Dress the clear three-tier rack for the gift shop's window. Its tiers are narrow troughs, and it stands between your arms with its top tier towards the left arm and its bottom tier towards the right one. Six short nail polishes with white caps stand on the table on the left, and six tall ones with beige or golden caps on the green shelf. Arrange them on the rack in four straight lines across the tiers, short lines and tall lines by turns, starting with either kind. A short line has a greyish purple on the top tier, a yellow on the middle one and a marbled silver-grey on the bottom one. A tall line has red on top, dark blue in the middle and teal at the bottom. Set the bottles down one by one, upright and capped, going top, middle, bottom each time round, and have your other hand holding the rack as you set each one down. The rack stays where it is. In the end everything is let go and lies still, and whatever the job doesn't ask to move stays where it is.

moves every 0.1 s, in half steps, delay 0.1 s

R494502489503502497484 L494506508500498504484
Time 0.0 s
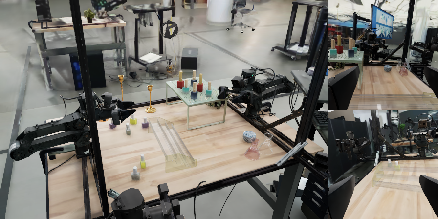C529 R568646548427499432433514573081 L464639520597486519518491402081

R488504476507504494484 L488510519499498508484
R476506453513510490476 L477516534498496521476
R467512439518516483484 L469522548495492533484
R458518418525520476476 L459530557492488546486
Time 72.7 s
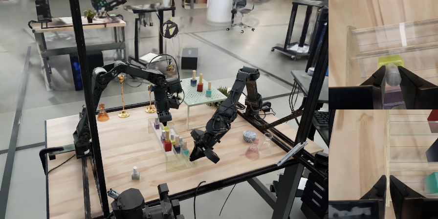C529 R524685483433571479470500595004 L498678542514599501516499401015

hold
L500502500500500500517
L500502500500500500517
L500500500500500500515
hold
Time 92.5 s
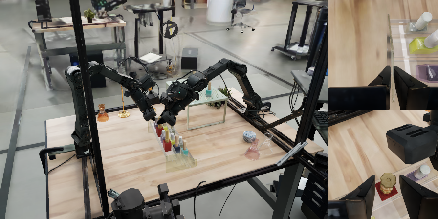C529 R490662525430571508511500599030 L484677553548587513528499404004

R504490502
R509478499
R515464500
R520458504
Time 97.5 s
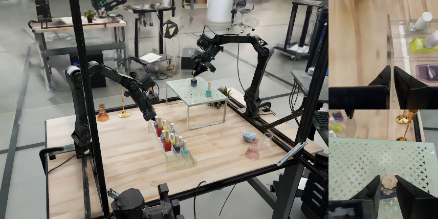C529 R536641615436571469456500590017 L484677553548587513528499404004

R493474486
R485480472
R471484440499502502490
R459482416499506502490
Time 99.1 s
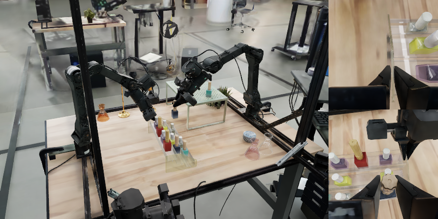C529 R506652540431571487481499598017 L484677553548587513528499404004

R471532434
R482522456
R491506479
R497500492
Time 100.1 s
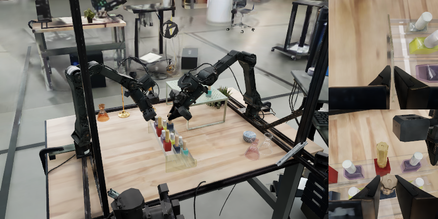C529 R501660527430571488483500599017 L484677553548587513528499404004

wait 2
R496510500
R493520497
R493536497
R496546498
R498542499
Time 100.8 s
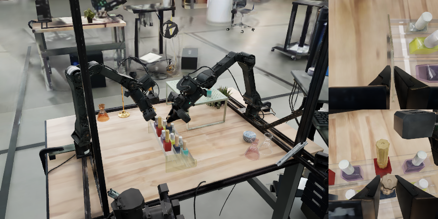C529 R500664527430571488483500599017 L484677553548587513528499404004

R500534500
R500524500
R502520501
R500510500
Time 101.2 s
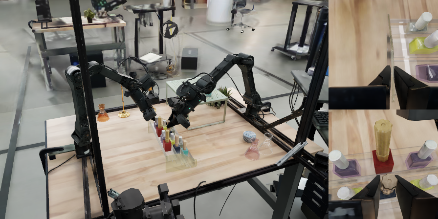C529 R500670527430571488483500599017 L484677553548587513528499404004

hold
hold
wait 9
R500500500500500500515
R502500501500500500515
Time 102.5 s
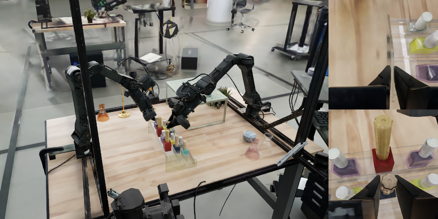C529 R500671527430571488483500599018 L484677553548587513528499404004

R500500500500500500513
hold
R504486500
R512476503
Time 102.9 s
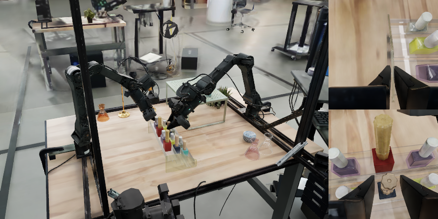C529 R500671527430571488483500599031 L484677553548587513528499404004

R516466504
R517464507
R528464520500502500515
R540464534500504500515
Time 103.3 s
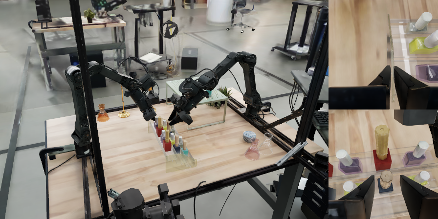C529 R503665528430571488483500599034 L484677553548587513528499404004

R562458554499506497509
R576448568500508496500
R586442579500510496500
R588440581500512496500
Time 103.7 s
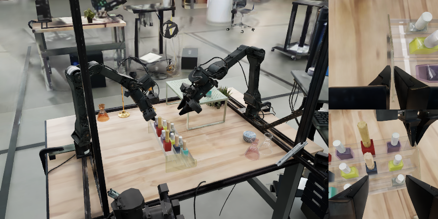C529 R516655539431572491487500599045 L484677553548587513528499404004

R589440584500514494500
R588438581500514494500
R589442582502514494500
R589444584500514496500
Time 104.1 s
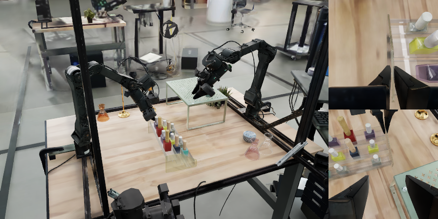C529 R533642555434575497496500600045 L484677553548587513528499404004

R592456586500514496500
R595462589500512496500
R586476581502508496500
R577486571501506498500
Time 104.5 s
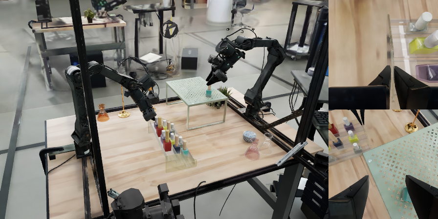C529 R551633572436577503506500600045 L484677553548587513528499404004

R554494548
R536496534500504500500
R515498515
R506500507
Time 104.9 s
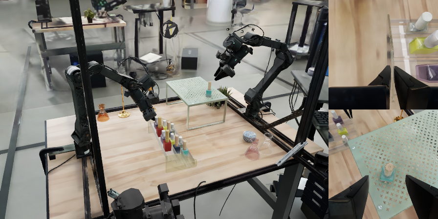C529 R561631581436577505508500600045 L484677553548587513528499404004

hold
hold
R491514501
R481530503
R470548505500498500486
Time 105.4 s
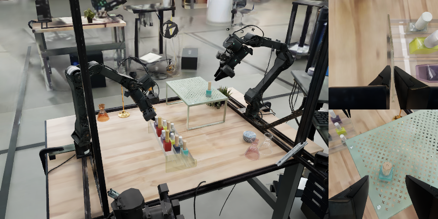C529 R560633582436577505509500600045 L484677553548587513528499404004

R464558504502498501486
R469546502502500501491
R478532502
R490512503500500500468
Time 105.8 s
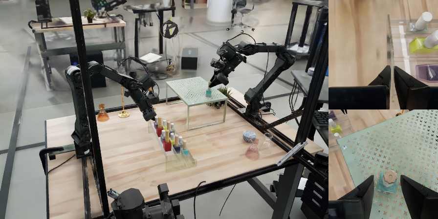C529 R554643582436577505508500600032 L484677553548587513528499404004

R497506501500500500468
R500500500500500500481
R500500500500500500486
R500500500500500500486
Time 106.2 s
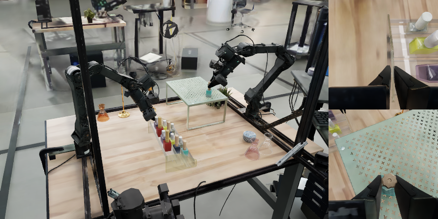C529 R553644582436577505508500600015 L484677553548587513528499404004

R500500500500500500486
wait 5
R502488501
R502474501
R493468486500498500490
R485468472500496500490
R469476444500490500490
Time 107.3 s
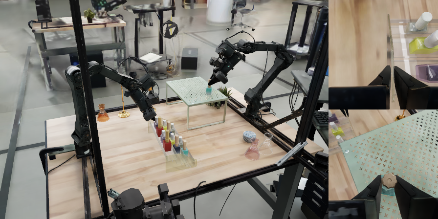C529 R553639581436577504506500600015 L484677553548587513528499404004

R458480424499486502490
R443494401499478502490
R436504394499472502490
R432526398500468500490
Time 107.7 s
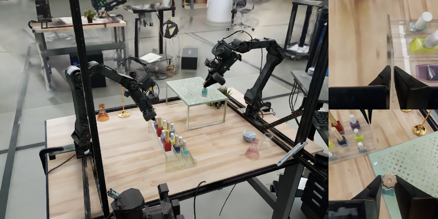C529 R544637565436577497495500600015 L484677553548587513528499404004

R432542407499466502490
R430564417501466503490
R428578423502466501490
R425584430502468501490
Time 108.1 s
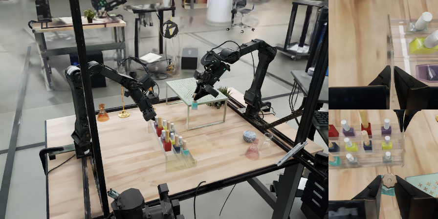C529 R530647547438576482472500596015 L484677553548587513528499404004

R424584432502468501490
R432570440500476500490
R439560449500484500490
R456540465500492500490
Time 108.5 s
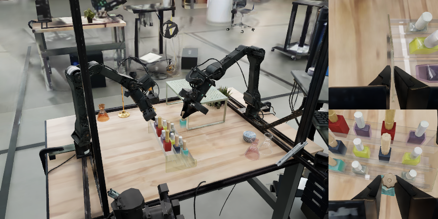C529 R516664534444577470454500589015 L484677553548587513528499404004

R469526474499494502490
R486510488
R495504496
hold
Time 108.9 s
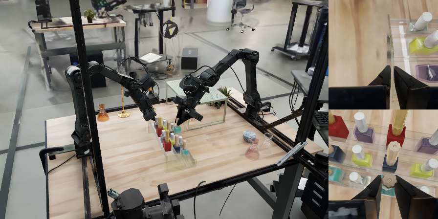C529 R511669530444577468451500587015 L484677553548587513528499404004

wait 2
R494510500
R492520499
R492534499
R496544498
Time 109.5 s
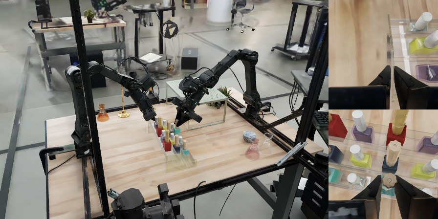C529 R510671530444576468451500587015 L484677553548587513528499404004

R498540499
R500532500
R498520499
R500516500
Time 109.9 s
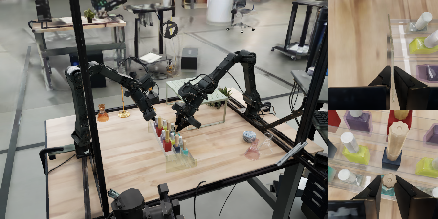C529 R510678530444577468451500587015 L484677553548587513528499404004

R500508500
R500504500
hold
hold
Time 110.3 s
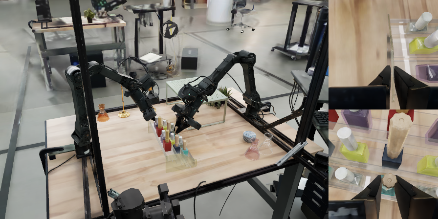C529 R510680530444577468451500587015 L484677553548587513528499404004

hold
R498500499500500500518
R500502500500500500518
R500500500500500500515
hold
R506486502
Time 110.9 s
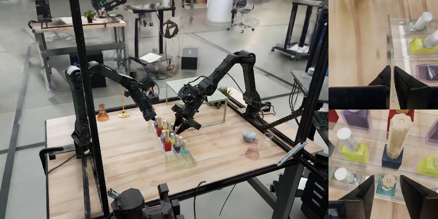C529 R509680529444576468451500587031 L484677553548587513528499404004

R511472505
R511454505
R510446506
R518430509501500498515 L500500500502500501523
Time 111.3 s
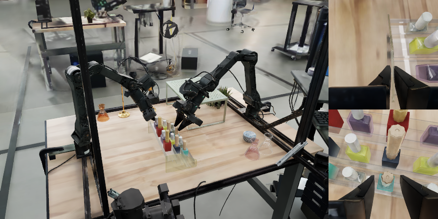C529 R511674530444577468451500587031 L484677553548587513528499404004

R523416512501500498515 L499498502500498500523
R539412520500500500512 L498500499500500500517
R553416528500500500505
R546442525 L494486498
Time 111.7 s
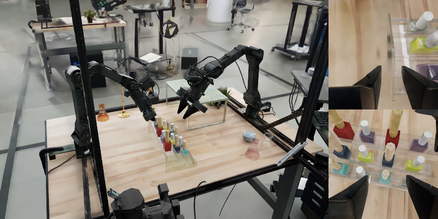C529 R517658533445577468451500587047 L484677553547587513529499404025

R531462519 L491474496
R513484510 L479446493501500498516
R506494502 L468426489500500500516
L460412488500500500518
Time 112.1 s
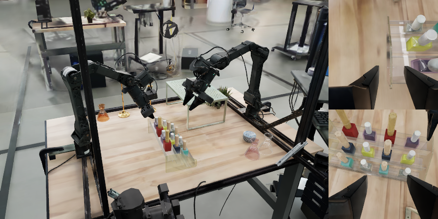C529 R522650537445577469451500587049 L481669552547587514529499404035

L458410487500500500510
L468432489500500500506
L477454493
L491480496
